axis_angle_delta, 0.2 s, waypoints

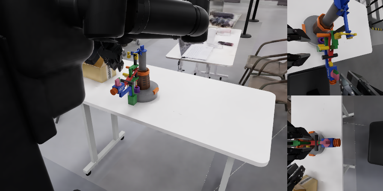R 304 28 248, 38 2 -92, -6 100 0, 23. L 396 134 208, 6 -59 -80, -100 2 -9, 32. Camera -345 -555 631, 70 48 -52, 56 -83 -1

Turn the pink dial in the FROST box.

right position: -1.3 -0.2 -0.2; rotation: -0.16 0.95 0.26 2.3; gripper: 2.2
left position: 0.0 0.0 0.0; rotation: 0.85 -0.21 0.49 0.1; gripper: 3.2
